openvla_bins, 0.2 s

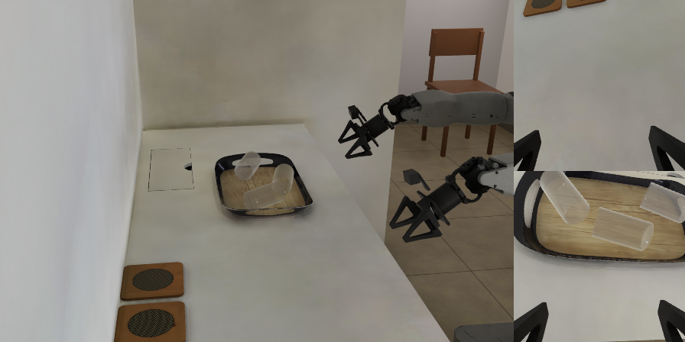R 279 -74 1892, -79 56 25, -11 -53 84, 89. L 326 134 1353, -80 60 7, -8 -21 97, 89. Base. Camera 813, 0 -93 -38

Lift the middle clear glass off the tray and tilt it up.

128 128 128 128 128 128 253 128 128 128 128 128 128 252 129 128 128
